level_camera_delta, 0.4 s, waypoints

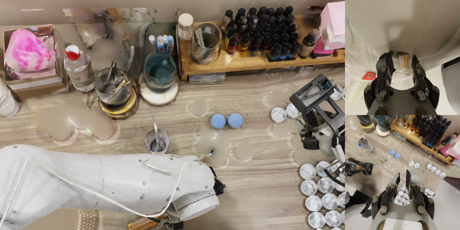R 253 800 247, -38 76 52, 81 0 59, 15. L -18 1013 90, -20 98 -9, 41 0 -91, 45. Camera 1032, 0 95 31, 100 0 0

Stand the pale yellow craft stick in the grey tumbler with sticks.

R501500500500500500499 L498509500500500499501
